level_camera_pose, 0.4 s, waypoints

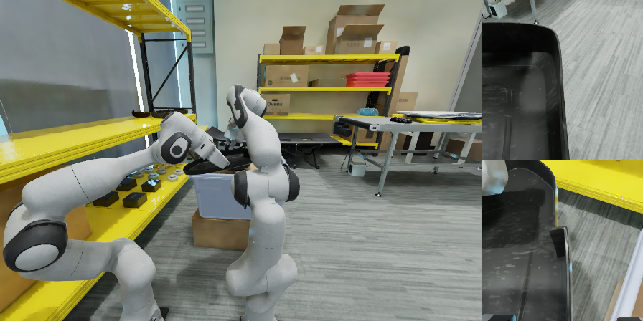R -60 236 909, -42 88 -24, -34 9 94, 49. L -65 263 759, 66 68 32, 38 6 -92, 13. Camera 943, 0 32 95, 100 0 0
R485559477458588476466509594049 L484566440566568532538506408013

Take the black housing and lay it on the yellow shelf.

R493553497451587498504504600051 L465561435562568538547506412000
